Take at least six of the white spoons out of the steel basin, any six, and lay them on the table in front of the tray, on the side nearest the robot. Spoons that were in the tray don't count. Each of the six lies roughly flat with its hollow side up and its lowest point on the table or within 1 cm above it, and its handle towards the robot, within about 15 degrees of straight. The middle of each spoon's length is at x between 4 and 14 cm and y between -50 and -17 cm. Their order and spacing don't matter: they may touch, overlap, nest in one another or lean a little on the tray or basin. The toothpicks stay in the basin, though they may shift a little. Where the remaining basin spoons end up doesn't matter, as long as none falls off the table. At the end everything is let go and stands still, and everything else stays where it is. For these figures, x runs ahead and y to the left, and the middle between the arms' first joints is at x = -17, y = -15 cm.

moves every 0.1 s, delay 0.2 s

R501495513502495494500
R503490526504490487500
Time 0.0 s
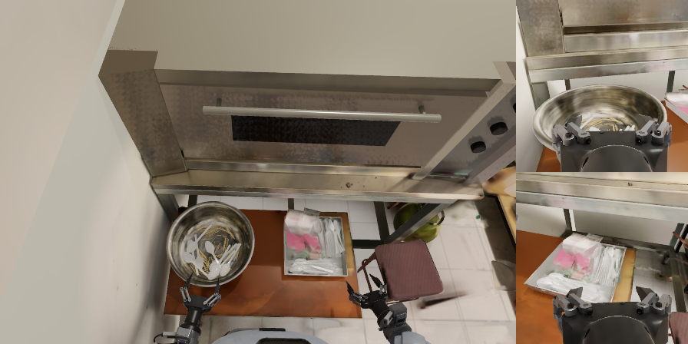C560 R594790311480560578596497526090e591746164 L462785312515525596599503483090e439732156

R503487532505488484500
R503488531504488485500e550494529
R500490528503488485494e549488529
R498492525503488485494
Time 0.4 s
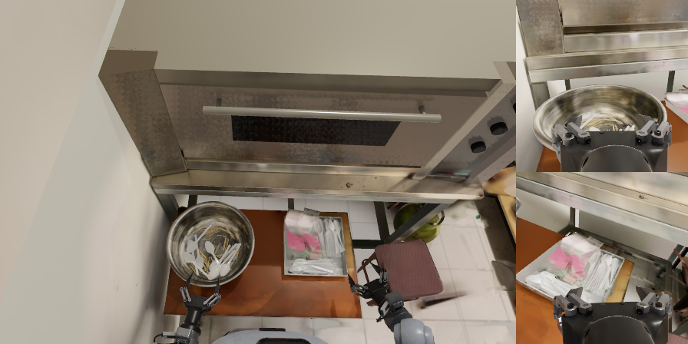C560 R595786320481560578590479539090e605746172 L462785312515525596599503483090e439732156

R493495518502488485493
R491497513501487485500
R487498507500486486500
R484499505499486486500e533474526
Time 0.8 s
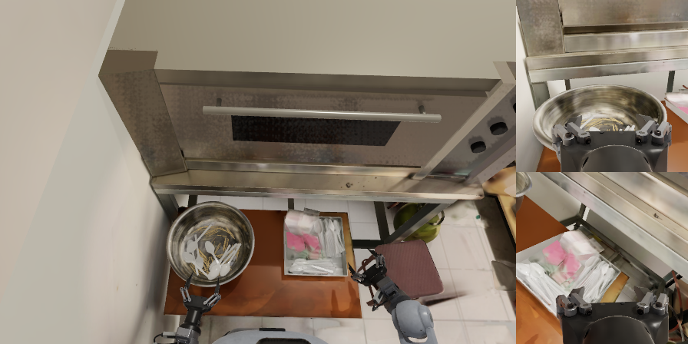C560 R594784329481562576575460552083e622741182 L462785312515525596599503483090e439732156

R482500502498486486495e532472527
R482502500498486486495
R482502499498485487495
R482502499498485487500
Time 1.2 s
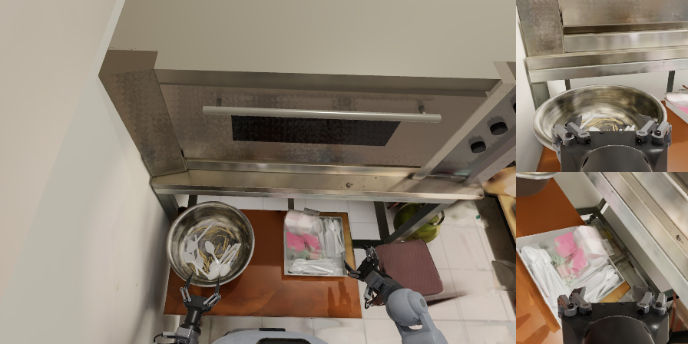C560 R590783331480567572556448564081e634733191 L462785312515525596599503483090e439732156

R482502500499485487500
R481502500499484487500
R482501500499484488495
R482500501499484488495
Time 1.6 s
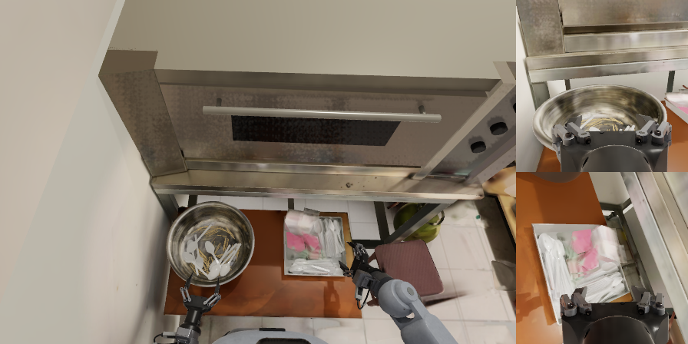C560 R582784331478573565527441576076e644721205 L462785312515525596599503483090e439732156

R482501500500484488494
R482501500501483488500
R482501500501483489500
R483500501502484489500
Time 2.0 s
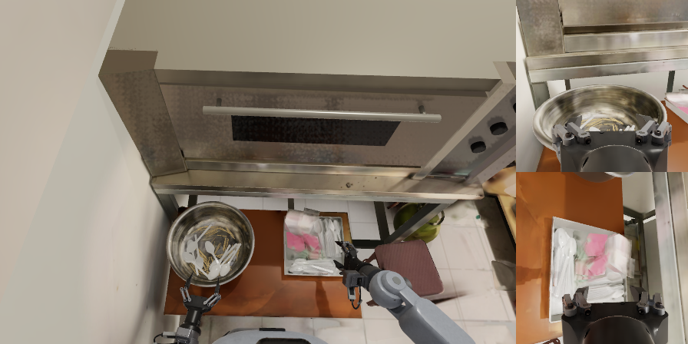C560 R575785331477578559498440580070e650708221 L462785312515525596599503483090e439732156

R484501501502484488500
R482502500502483488500
R482502500502483489493
R483502499502484490493
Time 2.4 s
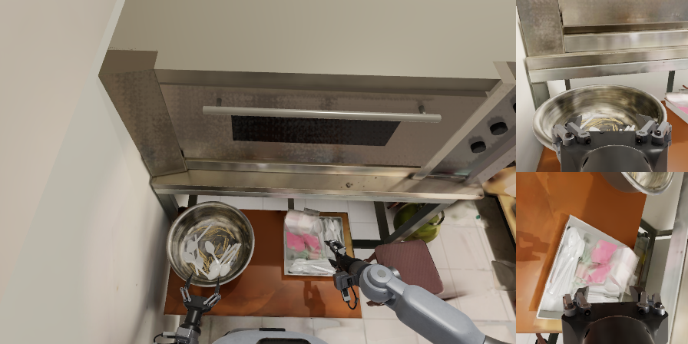C560 R568785332477580555470440574069e651694237 L462785312515525596599503483090e439732156

R483501501503483490493
R482501500503483490500
R483501501502483490500
R483502501502483490500
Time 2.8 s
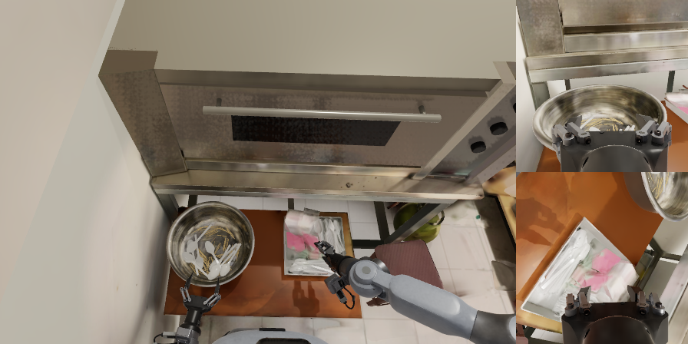C560 R561785332476582552444445562062e648682252 L462785312515525596599503483090e439732156

R484502502503483490500
R484502500502483490500
R484501500502483491494
R484501502503483491494e483488523
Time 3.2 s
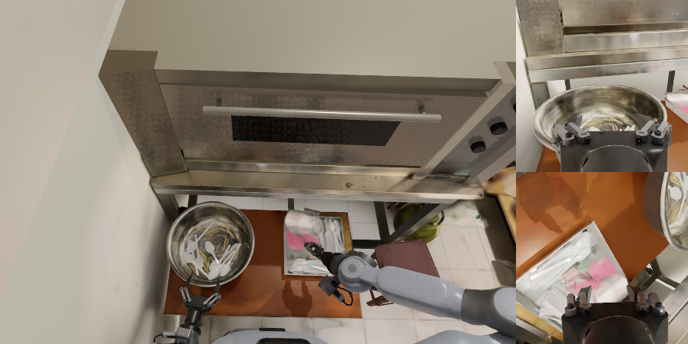C560 R554786333476584549424452543061e641673265 L462785312515525596599503483090e439732156

R484502501502483491493
R483502501502482491500
R484501502503482491500
R484501502502483492500
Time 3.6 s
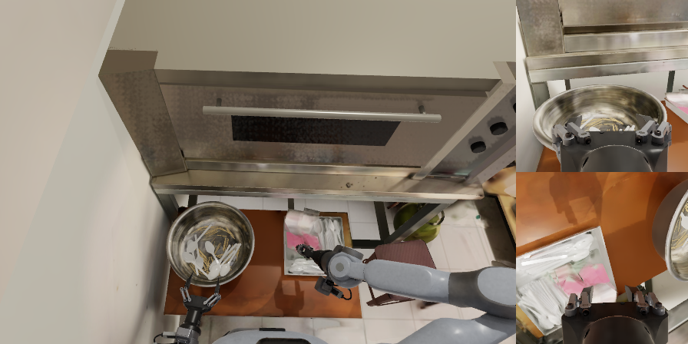C560 R547786333475586545410462521054e634667274 L462785312515525596599503483090e439732156

R483501502502482492495
R483500503503482493495
R483501502502482493495
R483501502502482493500
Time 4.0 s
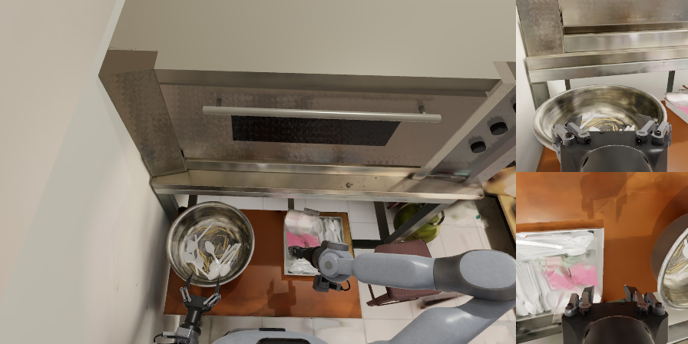C560 R541786334474587541404474495050e625661283 L462785312515525596599503483090e439732156

R482500503503482493500
R483501502502482493500
R490500502501490496500
R491500503501491497495
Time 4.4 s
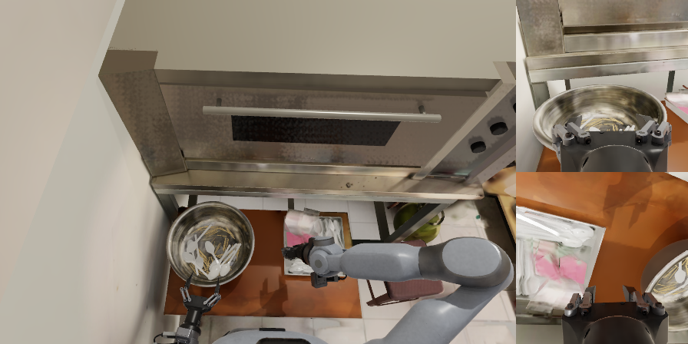C560 R534787335473589536406484468047e617657289 L462785312515525596599503483090e439732156

R489501501501489497495
R489500502502489497500e491499506
R494500501501494498500
R495500500500495499500
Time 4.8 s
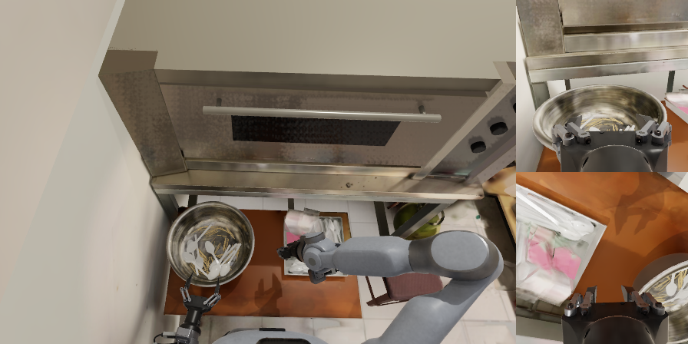C560 R530787335472590533411489456043e612655291 L462785312515525596599503483090e439732156

R494501500500494498500
R494501501501493498500
R493500501501493498500
R494500501501494498500
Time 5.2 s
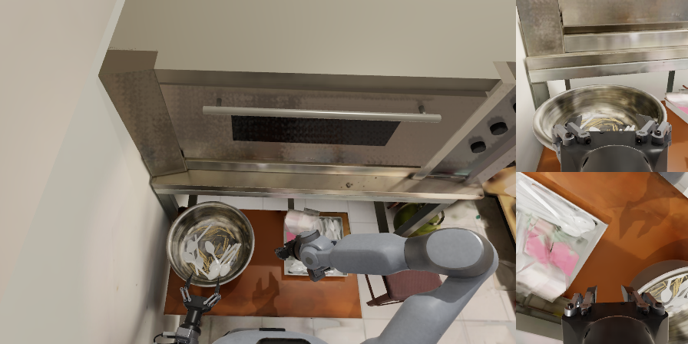C560 R527787336472591531416492446042e609655293 L462785312515525596599503483090e439732156

R494500501501494499500
R497500501500497499500
hold
hold
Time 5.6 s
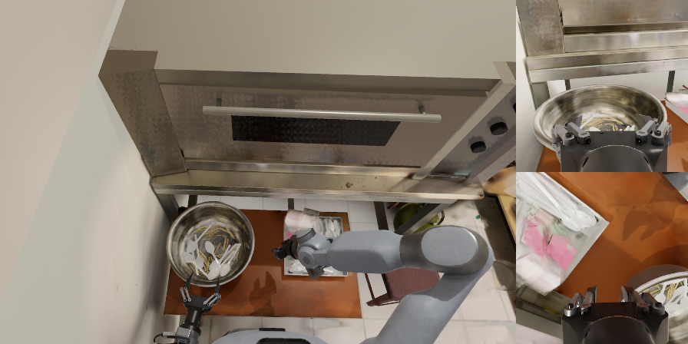C560 R525787336471591530421495439042e607654294 L462785312515525596599503483090e439732156

hold
R493501501501492498495
R486502501502484496495
R482501501502481495495
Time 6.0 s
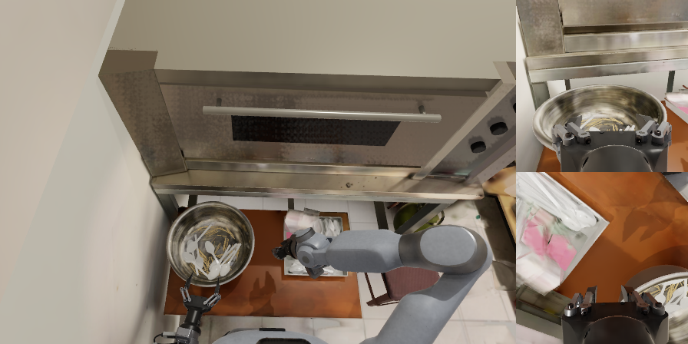C560 R524787336471591529422496437041e605654295 L462785312515525596599503483090e439732156

R483501502502482495500
R482500503502482496500
R482501502502481496500
R483501502502481497495
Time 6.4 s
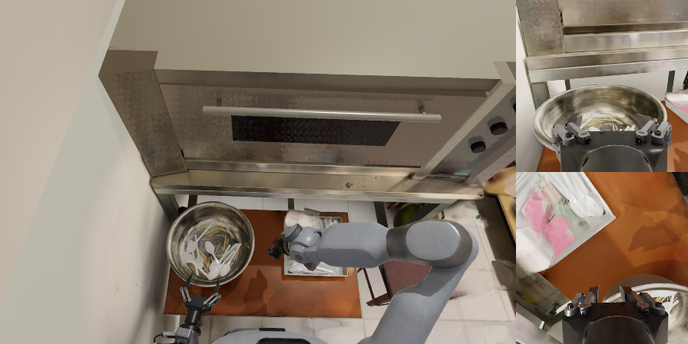C560 R517787337471593524441502419036e598652298 L462785312515525596599503483090e439732156

R483501501502481497495
R483501502502481497494
R482501501502481497500e488505508
R483501502502482497500e490507508
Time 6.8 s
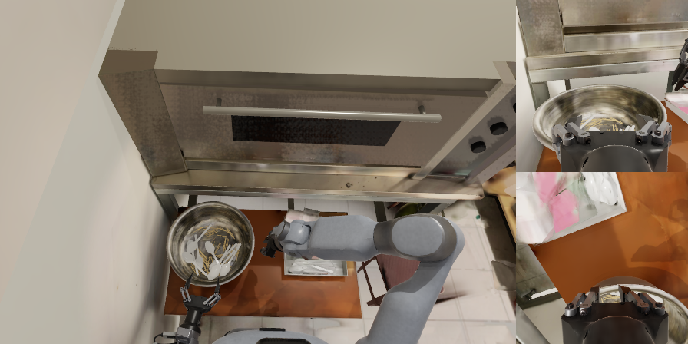C560 R510787337469593518467507406032e592652301 L462785312515525596599503483090e439732156

R482501501501482498500
R482501502502481498495
R482501503502481498500
R483503502502481498495e492511509
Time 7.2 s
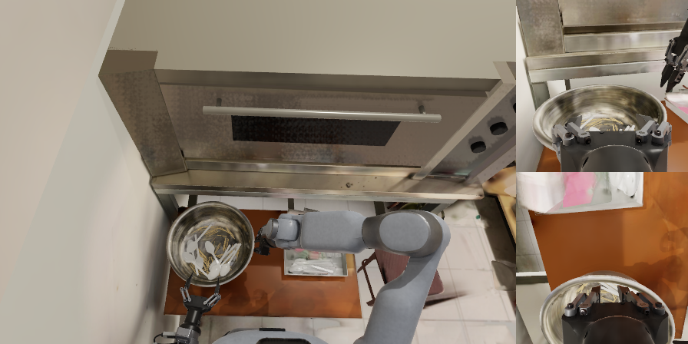C560 R503788338469594512495511401028e586653304 L462785312515525596599503483090e439732156

R483504503502481499500e497515510
R483505500501481500500
R483505501502481500500
R485508502502481500495e492515510
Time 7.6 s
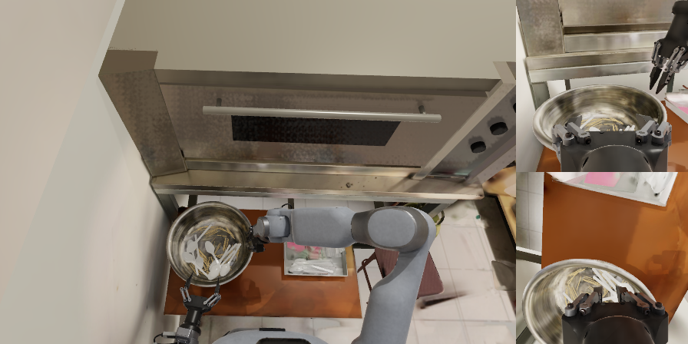C560 R497789338469595507520513403023e582656307 L462785312515525596599503483090e439732156

R487510502502481499495e497520511
R485510501502482501500
R484510500502481501500
R487512500502481500500
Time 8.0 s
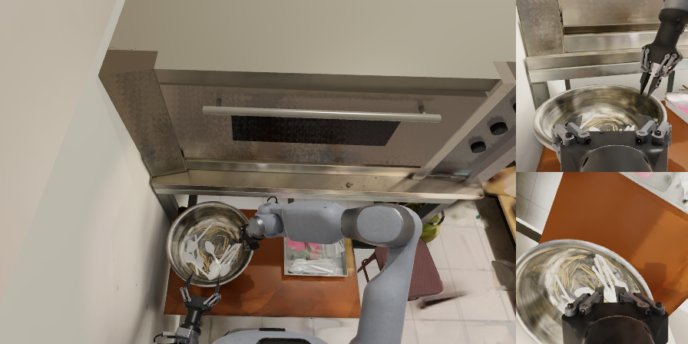C560 R489792339469595500550517415019e578662311 L462785312515525596599503483090e439732156

R488512502502481501500e497525511
R489511502502483501500e504529511
R488509501501487502500
R489506500501489501500
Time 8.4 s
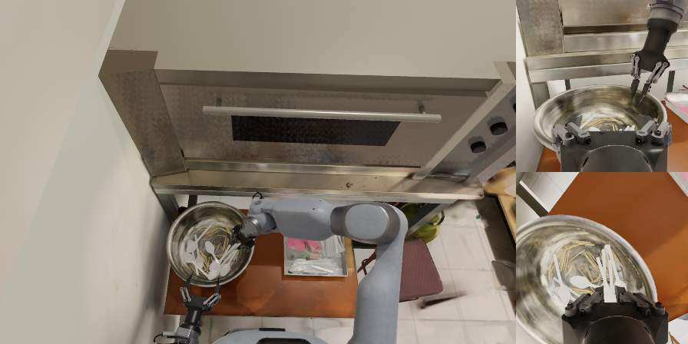C560 R484797339469595495572520433019e574668314 L462785312515525596599503483090e439732156

R495504500500494500500e505517505
R497504500500495500500e510521505
R495504500500494502500
R494503500500493502500
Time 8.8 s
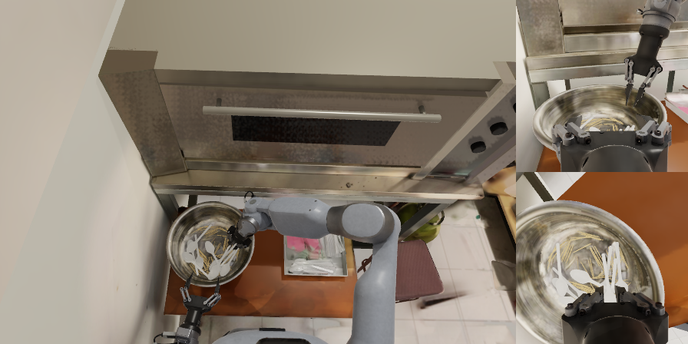C560 R480799339469595491580521444019e574674316 L462785312515525596599503483090e439732156

R496504500501494501500
R496505500501494500500e502515503
R496504500500494500500e503516504
R497502499499497501500
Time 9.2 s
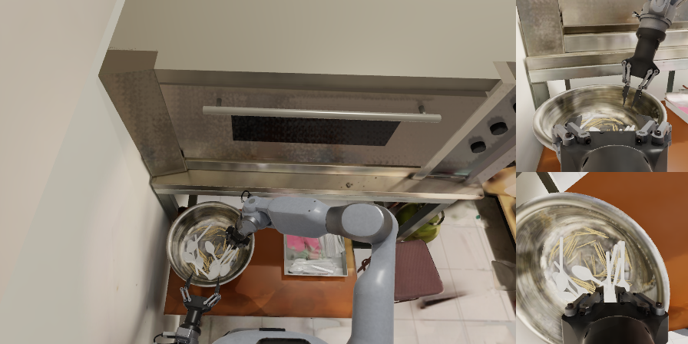C560 R478800339468594490585523452019e575678317 L462785312515525596599503483090e439732156

hold
hold
hold
R497511499497499499500
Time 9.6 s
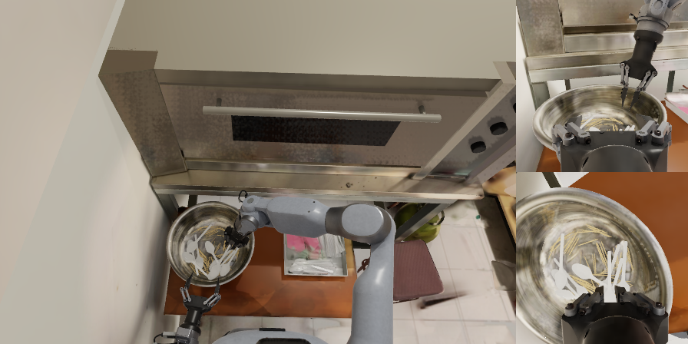C560 R478801339468594488586524455019e575683318 L462785312515525596599503483090e439732156

R494522498494499499500
R493529498493499499500
R494529500493499499500
R493528499495499499500
R493528498497500499500e489531502
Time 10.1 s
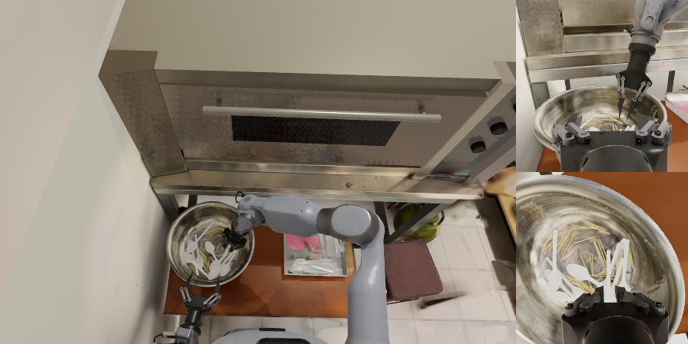C560 R475809337469593480588520456019e570690320 L462785312515525596599503483090e439732156

R494524496e494526501
R494519495
R495512497
R496510498
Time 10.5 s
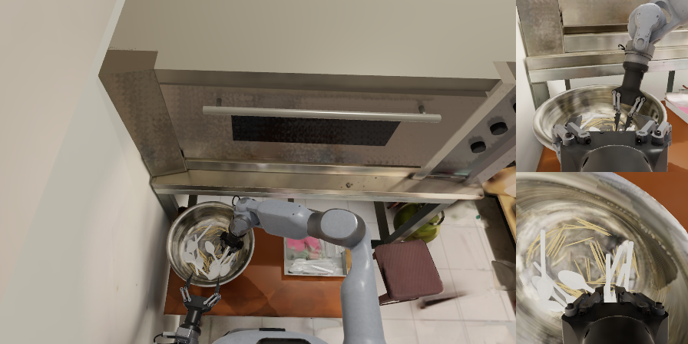C560 R473819336470592476588517455019e566700320 L462785312515525596599503483090e439732156

R498508499
R499506499
R500503500500500500482
R500501500500500500482
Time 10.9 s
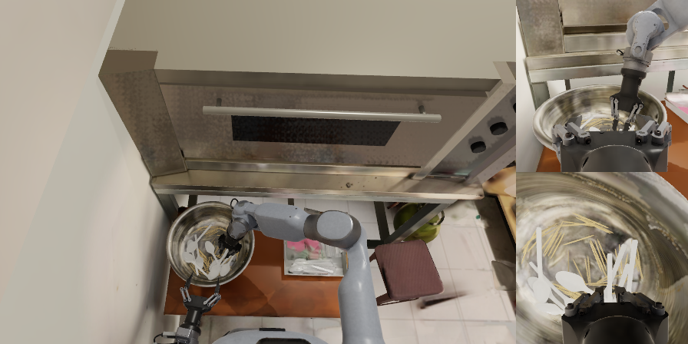C560 R471823335470592476588517455019e564703320 L462785312515525596599503483090e439732156

R500501500500500500490
R500501500500500500495
R500491500500500499495
R500480500501501499495
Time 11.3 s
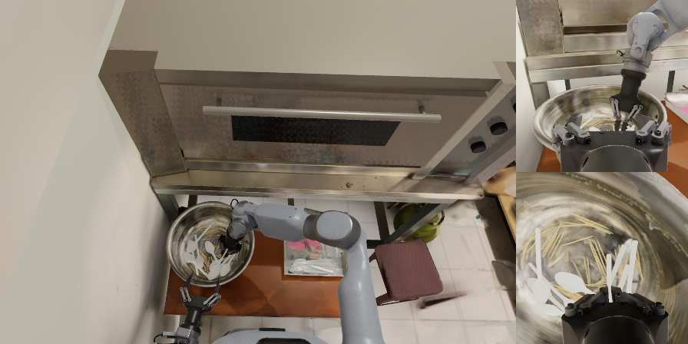C560 R471823335470592476588517455006e564703320 L462785312515525596599503483090e439732156

R504467502500507497495
R509462501498513496495
R511463501497515495495
R512467500497516495495e522488498
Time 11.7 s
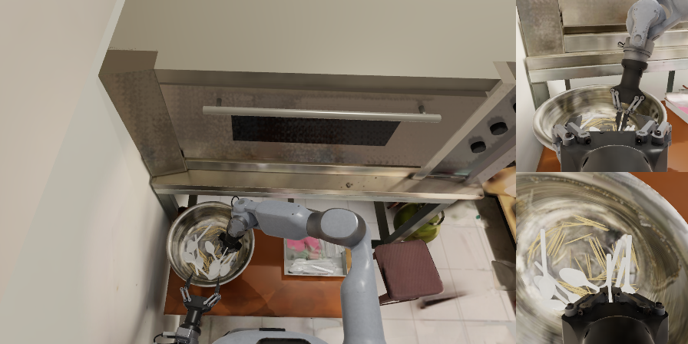C560 R472817335471593477586515451006e566698320 L462785312515525596599503483090e439732156

R512469500497517495495e524491498
R511469498497517496495
R510468498497517495495
R511468500497517495495
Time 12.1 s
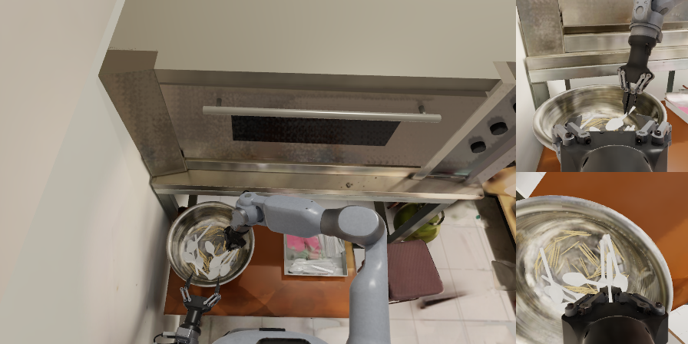C560 R477804336473594480572506431006e574692319 L462785312515525596599503483090e439732156

R507481500499510498495
R502493500e507500499
R500499498
hold
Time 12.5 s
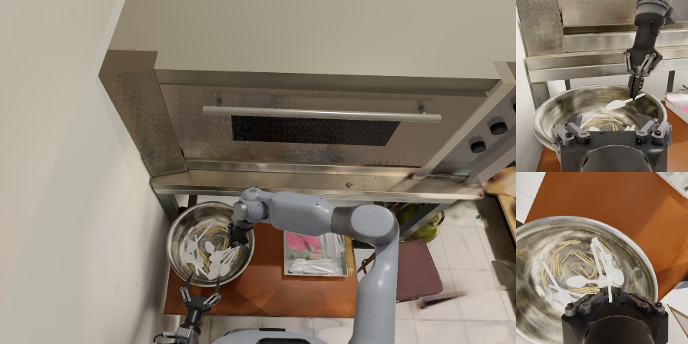C560 R482793337474595483555500417006e580686318 L462785312515525596599503483090e439732156

hold
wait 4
R503499500499508498495
R505498500499516497495
R505497500499518498495 Le476496505
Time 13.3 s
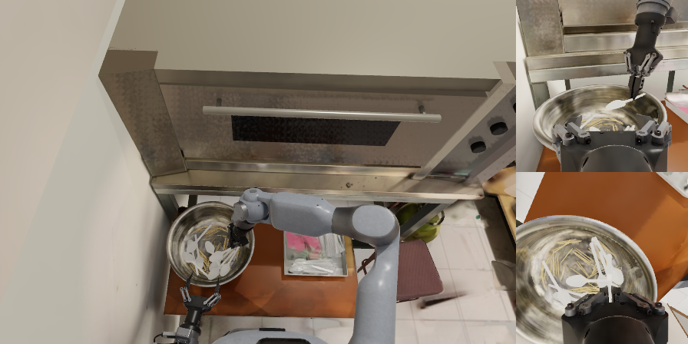C560 R482793336474595483553499415006e581687318 L462785312515525596599503483090e438732156

R505497499499518498495 Le471495506
R505498500499518498495e505492498 L503501499
R504498499499518498495e504489497
R508497502501518497495
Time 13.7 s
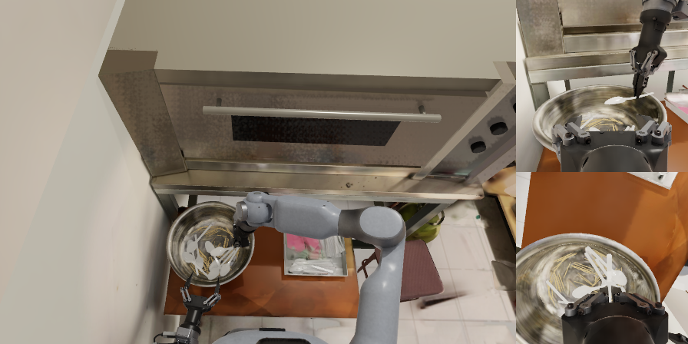C560 R484792337474596488529496404006e585687317 L462784312516525596598503483090e433731158

R507497500500518498495 Le480496506
R509497502500518498495 Le479496506
R509498503500518498495
R509498502500518498495e492474493
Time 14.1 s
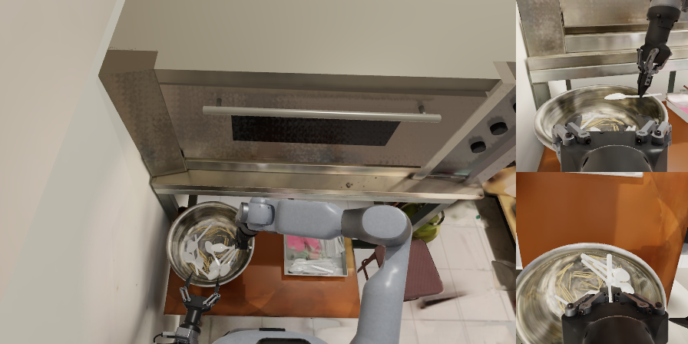C560 R487791336473596493501493400006e584679315 L461784312515525596599503483090e431731158

R508498502499518498495e493477494
R508497503499518497495
R508497503499518498495
R507497501499518499495e492479493
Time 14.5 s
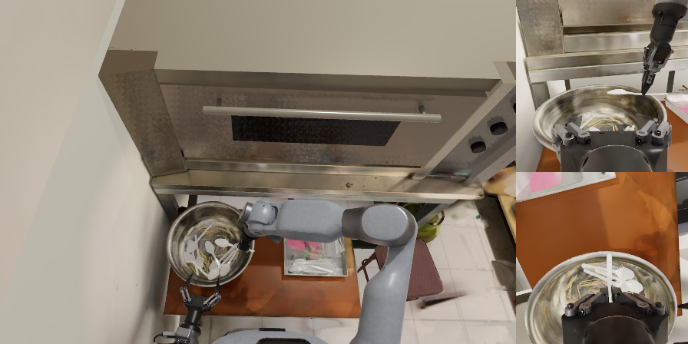C560 R490790337474597499473492404006e582670313 L462784312516525596599503483090e429730159

R506497502499518499495e488474491 Le493499502
R509497504500518497495 Le493499502
R509497503499518498495
R508497501499518499495
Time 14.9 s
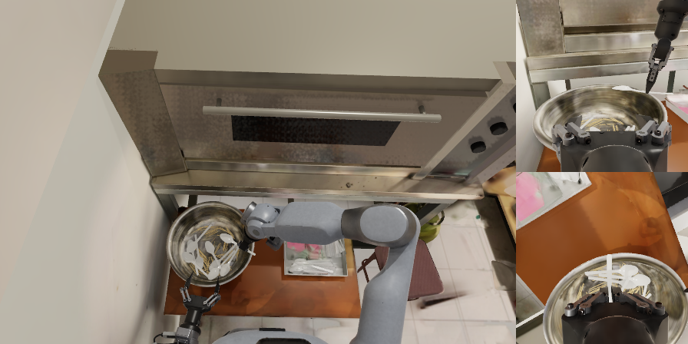C560 R492789337476597503448489415006e580663311 L462784312515525596599503483090e428730159

R507497502499519499495
R508498501498518498495
R507497502498518498495
R507497503498519498495e507505501
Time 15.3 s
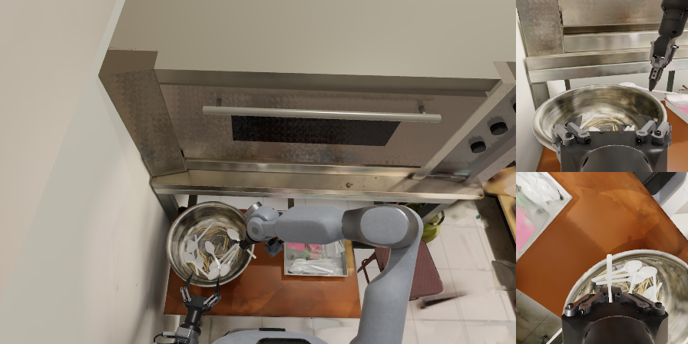C560 R495788336479598506426488433006e579660310 L462785312516525596599503483090e427730160

R508497503499518498495e511510503
R505498500498518500495 L512498503502503502460
R505497499498519500495 L525496507504505504460
R507497501498519499495 L531494510505506504460
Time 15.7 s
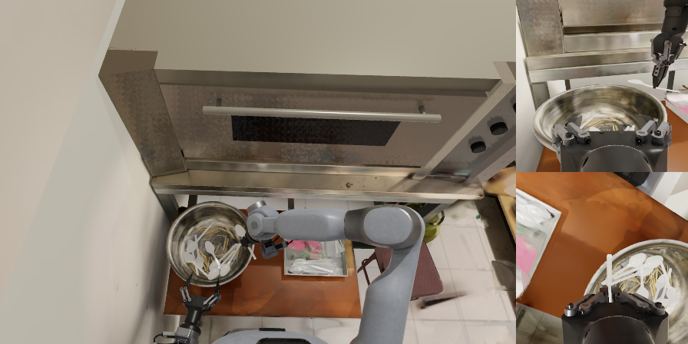C560 R499787337483598508412488453006e581661310 L462785312516525596599503483090e427730160

R507496503499518499495e511511503 L531495510504506503464
R507497503499519499495e514515504 L530495510504506503476
R505498498498519500495 L530495510505506504488
R505498499499518500495 L530495510505506504500
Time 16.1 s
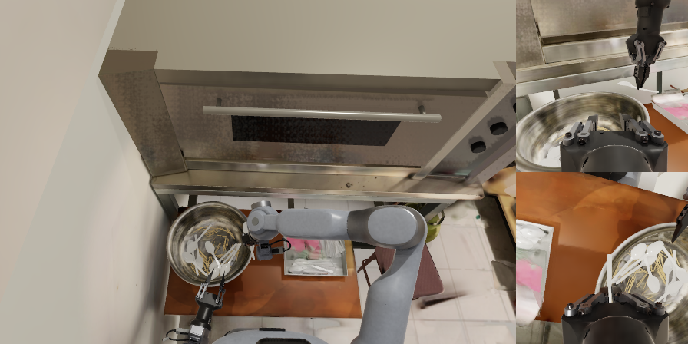C560 R501786337486599510402488483006e583662310 L474783314523520595596511474032e427737163

R507497500499519500495 L530495509505506504500
R507497501500519500495e511510502 L530494510505506504500
R507496501500519500495e511512502 L530495510504506504500
R504498496499517501495 L529495509504506503500
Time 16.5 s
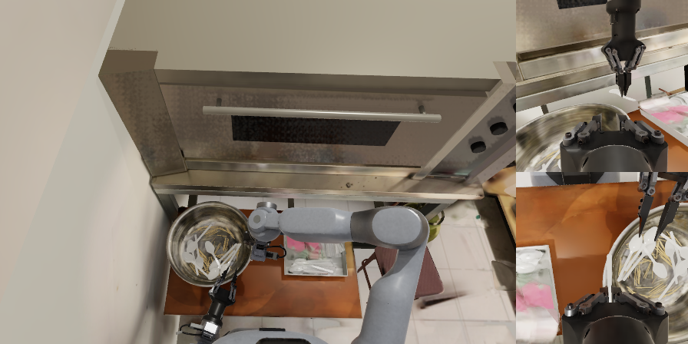C560 R504785337489599512401488511006e586664310 L486781317530515594593519467025e428745167

R504497496500515501495 L526495508504505503500
R503498496500511500495 L520497507503504502500e497514513
R503499498500507500495 L510498504e495508509
R502500500500505500495e505508502 L502499502
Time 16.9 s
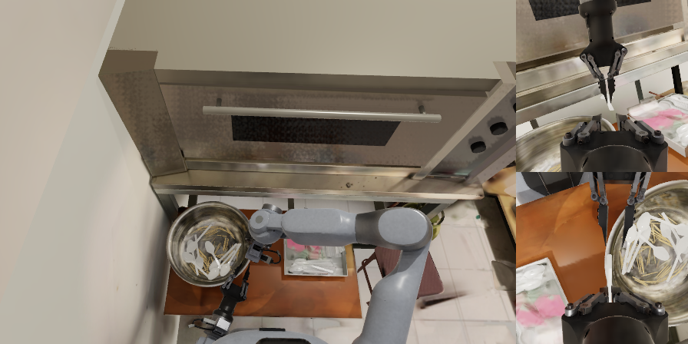C560 R506784336491598515407486534006e589667310 L497780320537512592589525461025e429751172

R500499495e504508502
R497499490
R496499489
R497500490
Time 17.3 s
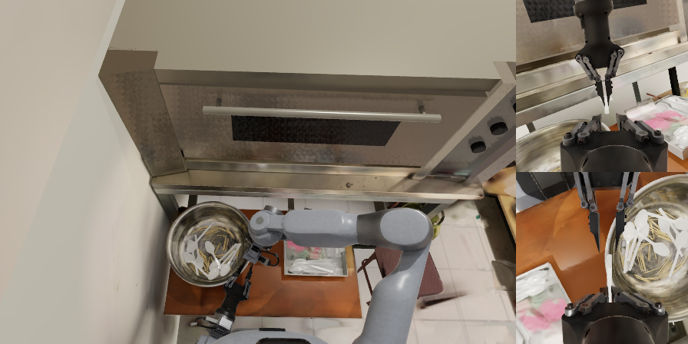C560 R506783335491598515409486540006e590669311 L499779321538512592588525460025e428753174

R498499492
R498499493
R498499494e502506502
R498498495e502507502
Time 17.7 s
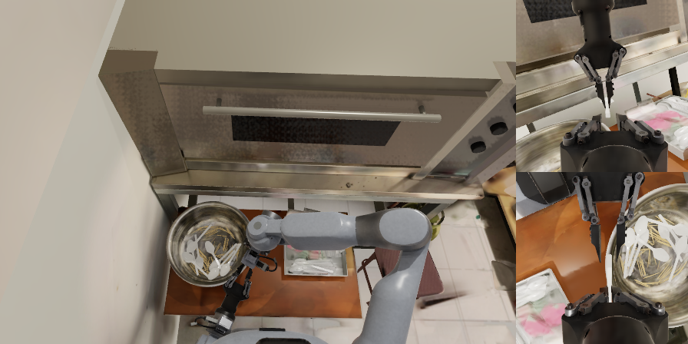C560 R504783331491599515409486540006e590669311 L499779321538511592588526460025e428753174

R498500494
R500500497 L500500500500500500475
L500500500500500500475
L500500500500500500486
